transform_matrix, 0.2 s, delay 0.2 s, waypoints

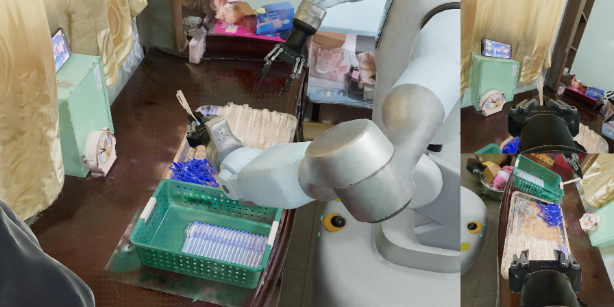R 353 -185 140, 37 55 -75, 90 -2 43, 61. L 494 92 223, 58 -79 -18, -75 -61 24, 9. Camera 183 1083 954, 17 -76 -63, -98 -22 0
right matrix: -0.219 0.904 0.367 0.353 0.835 -0.021 0.550 -0.185 0.505 0.427 -0.750 0.140; gripper: 0.061
left matrix: 0.301 -0.754 0.584 0.494 0.007 -0.611 -0.792 0.092 0.954 0.242 -0.179 0.223; gripper: 0.009

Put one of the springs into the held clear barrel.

right matrix: -0.369 0.884 0.287 0.361 0.824 0.169 0.540 -0.166 0.429 0.436 -0.791 0.135; gripper: 0.055
left matrix: 0.268 -0.686 0.676 0.512 0.180 -0.654 -0.735 0.139 0.947 0.318 -0.052 0.230; gripper: 0.000
